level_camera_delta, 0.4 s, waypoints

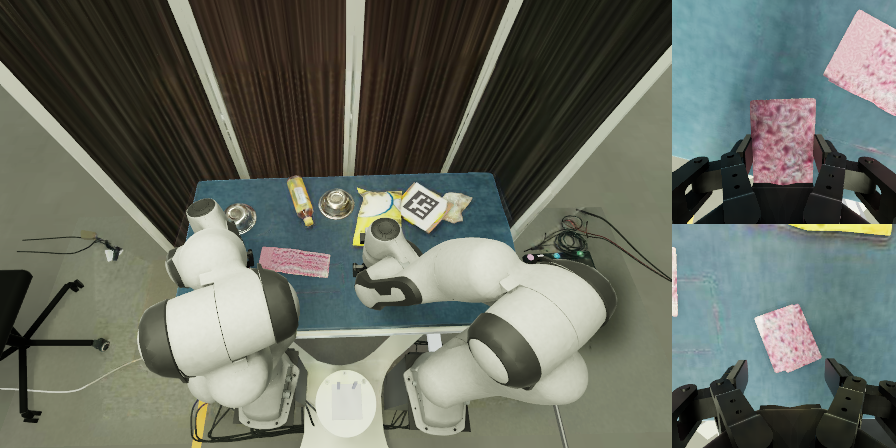R 115 1089 407, 0 100 1, 100 0 4, 68. L -311 1075 413, 5 99 -14, 94 0 33, 51. Camera 1189, 0 88 48, 100 0 0

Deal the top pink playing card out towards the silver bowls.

R498558501499464500501 L413545506516502505490
